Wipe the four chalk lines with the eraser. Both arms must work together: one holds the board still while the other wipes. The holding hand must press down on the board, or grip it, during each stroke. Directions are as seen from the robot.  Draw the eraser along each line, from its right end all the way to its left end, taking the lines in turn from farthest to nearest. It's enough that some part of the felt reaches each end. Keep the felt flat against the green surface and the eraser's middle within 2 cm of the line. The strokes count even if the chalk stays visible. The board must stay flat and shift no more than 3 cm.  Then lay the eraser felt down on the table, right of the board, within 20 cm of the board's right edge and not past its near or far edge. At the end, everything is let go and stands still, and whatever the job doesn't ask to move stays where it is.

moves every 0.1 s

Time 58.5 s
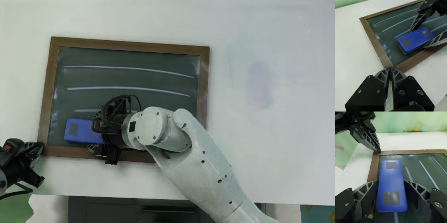C579 R456738285430571508512501599057e550701220 L426737278533581548582501442000e429682172

R496499501e492500497 L500503497
R497499501 L499503497
L499503497
L500503497
L500503497
L499503497
L499503497
L500503497
L500503497
R502493501 L500503497
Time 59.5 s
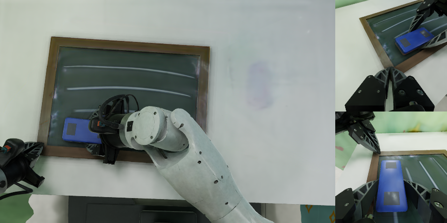C579 R455737286430571508512501599057e548701219 L426737278533581548582501442000e429682172

R503488500 L499503497
R503485501 L499503497
R507488501501501500490 L500503497
R511489501501502500490 L500503497
R514491501501503500490 L500503497
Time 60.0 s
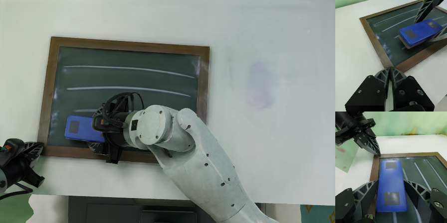C579 R459732286430571510514500599057e551701219 L426737278533581548582501442000e429682172

R514493499 L499503497
R510495498e500501491 L499503497
R510497499499502500490e499501488 L499500497
R510497498499503501490 L499497497
R513498498500503501490 L499495497
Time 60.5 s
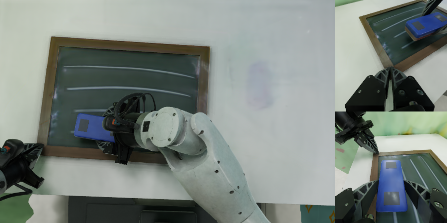C579 R464730286431571512517500598057e552701216 L426737277533582547582500443000e429682171

R515499499500503500490 L499493499
R513499499500503500490 L500493500
R513500499500503500490 L499491499500501500540
R515500499500503500490e502500486 L499489499500501500540
R516500499500503500490e502500485 L498488498500500500540
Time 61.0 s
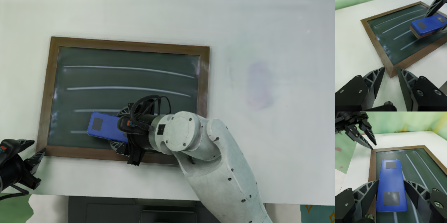C579 R472730286432571517523499597057e555701210 L425733276533582547582500442035e428681171

R513499498499503501490 L499488498500500500540
R511500498499503501490 L498489498500500500537
R513500498500503500490 L498488498500500500522
R514500498500503500490 L497486497500500500508
R515500499500503500490 L497485497
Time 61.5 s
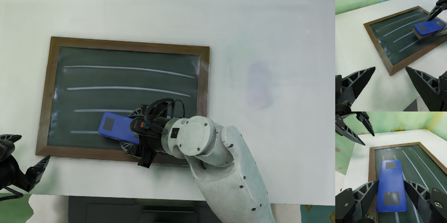C579 R479730286432571520528500596057e557701205 L424727275533582547582500442078e426679170

R515500499500503500490 L497485497e490490494
R513500499 L498487497e490489494
R514500499500502500490 L497489496
R515500499500503500490e502498487 L497489497
R515500499500503500490e501498486 L497489497
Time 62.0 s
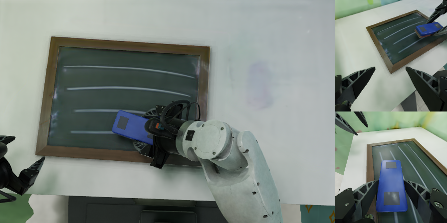C579 R486730286434571523533500594057e559700201 L423721273533582547582500442078e423676168

R513499498500503501490 L497489497
R511499498500503501490 L498490497e492490495
R512500498500503500490 L498491497e492489495
R514500499500503500490 L498493496
R515499500500503500490 L498493498
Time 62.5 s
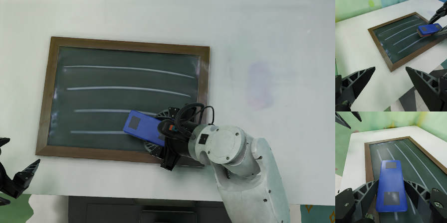C579 R493730285435571526538500593057e561699196 L422717272533582547582500442078e421672166

R515500500500503500490 L499493498
R512499499 L499494498
R513500499501503500490 L499496499e494492497
R514499499501503500490 L500498500e493492497
R515500498500503500490
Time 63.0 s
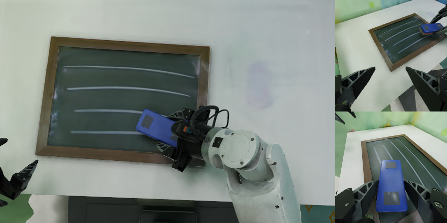C579 R500730285436571530543500590057e562698192 L422715271533582547582500442078e419670165

R515500499500503500490
R512500499
R512500499500502501490
R514499499500503501490
R515500499500503500490
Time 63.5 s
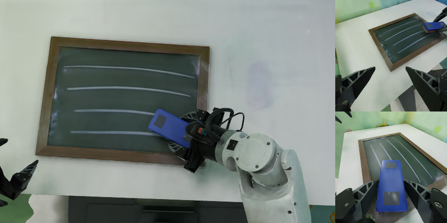C579 R506730285437571533547500589057e563697189 L422715271533582547582500442078e419670165

R514499499500503500490
R513499499500503500490
R513499499501503500490 Le497495498
R513500500501503500490 Le496495498
R514500499500503500490
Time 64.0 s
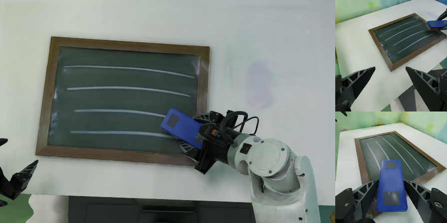C579 R514730285439571537552500586057e564695185 L422715271533582547582500442078e418669165

R514499500500503500490
R513499499
R512499499500502500490
R513499499500503500490
R514499499500503500490
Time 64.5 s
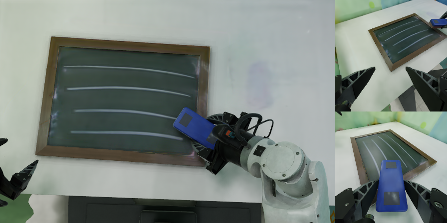C579 R521730285441571540556500583057e565694182 L422715271533582547582500442078e418669165

R514500499500503500490
R512499499
R512499499500502500490
R513499500500503500490
R514499500500503500490
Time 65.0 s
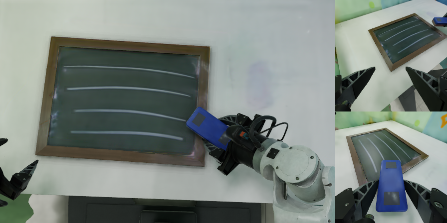C579 R528730285444571542560500580057e565693180 L422715271533582547582500442078e418669165

R514499499501503500490
R511499499
R511500499500503501490
R513500500500503501490
R514501499500503500490
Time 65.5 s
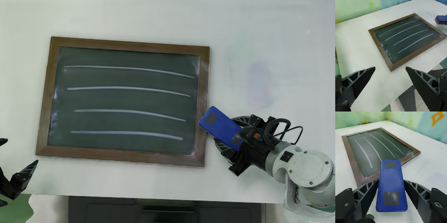C579 R536730285446571546564499577057e565691178 L422715271533582547582500442078e418669165

R514501499500503500490
R511500499
R510503499500502501490
R509505499
R509506499499502500490
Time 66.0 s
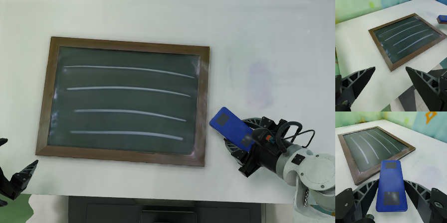C579 R541732284447570547566500575057e565691177 L422715271533582547582500442078e418669165

R508505500
R507505500
R507504501
R506503501
R504503501
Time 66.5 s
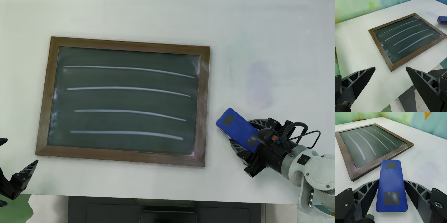C579 R545735284448571547567500574057e566691177 L422715271533582547582500442078e418669165

R502504500
R501504501
R501503501
R501503501
R501503501
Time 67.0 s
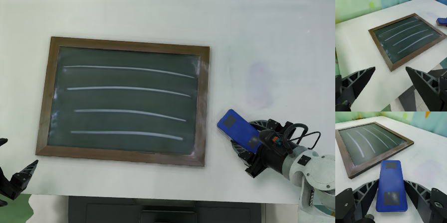C579 R546737284448571547567500574057e566691177 L422715271533582547582500442078e418669165

R501503501
R501503502
R501503502
R500503502
R500503501
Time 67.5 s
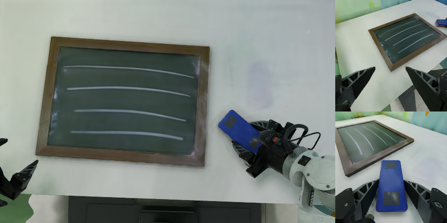C579 R547739284448571547567500574057e566691177 L422715271533582547582500442078e418669165

R499503501
R499503501
R498502501501501500523
R499501501500501500523
R499501499500500501520e503498498
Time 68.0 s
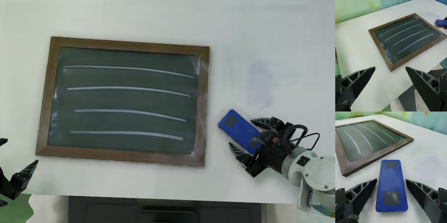C579 R547740284448571548568500573076e565691177 L422715271533582547582500442078e418669165

R499500499500500501505
hold
hold
hold
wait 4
R500491500
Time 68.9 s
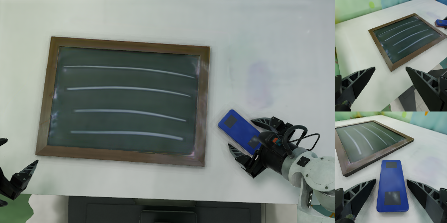C579 R547740284448571548568500573078e566690176 L422715271533582547582500442078e418669165

R501482499
R505472497
R508467494
R510465492
R510466491
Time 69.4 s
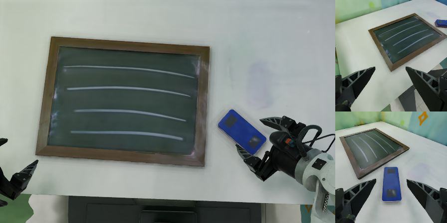C579 R549725282448570548568501573078e569688174 L422715271533582547582500442078e418669165

R509473492e518489493
R508480494e519488494
R506491495
R503498498
hold
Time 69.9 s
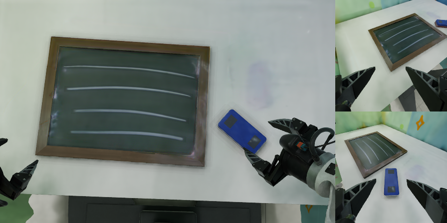C579 R551718280448571548568500573078e574685172 L422715271533582547582500442078e418669165

hold
hold
hold
hold
hold
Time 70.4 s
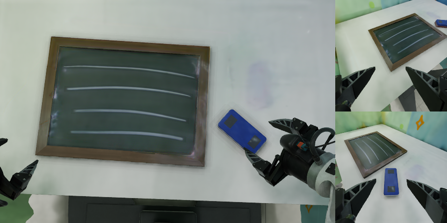C579 R552718280448571548568500573078e574685172 L422715271533582547582500442078e418669165

hold
hold
hold
hold
hold
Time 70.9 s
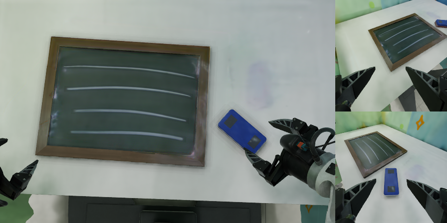C579 R552718279448571548568500573078e574685172 L422715271533582547582500442078e418669165

done
